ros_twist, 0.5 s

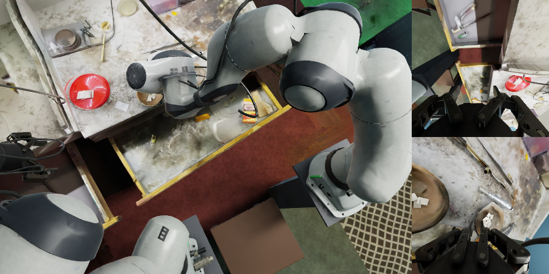R 526 10 28, 21 -43 -88, 42 -78 47, 22. L 419 491 168, 1 -41 -91, 100 3 0, 88. Camera 68 143 1021, 23 -11 -97, -44 -90 0

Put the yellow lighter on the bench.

right_twist: {linear: {x: -0.001, y: 0.000, z: 0.001}, angular: {x: -0.01, y: 0.01, z: -0.01}}
right_gripper: {position: 0.030}
left_twist: {linear: {x: 0.000, y: 0.000, z: 0.000}, angular: {x: 0.00, y: 0.00, z: 0.00}}
left_gripper: {position: 0.087}
